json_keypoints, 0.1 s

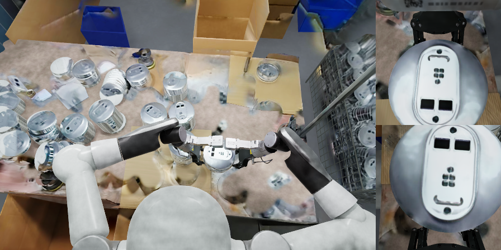R 366 -226 196, 2 45 -89, 100 -9 -2, 50. L 380 -75 197, -4 -45 -89, -100 8 0, 52. Camera 70 -24 1214, 41 1 -91, 0 -100 -1
{"right": {"points": [362.6, -279.8, 302.9, 330.5, -222.9, 196.3, 400.6, -229.2, 195.1]}, "left": {"points": [384.8, -21.0, 303.8, 344.4, -72.3, 196.9, 416.4, -77.8, 196.7]}}

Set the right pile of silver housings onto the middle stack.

{"right": {"points": [373.2, -242.4, 315.9, 343.1, -183.5, 209.8, 413.0, -189.9, 209.6]}, "left": {"points": [398.6, 1.2, 318.2, 356.9, -51.1, 212.5, 426.8, -59.5, 212.5]}}
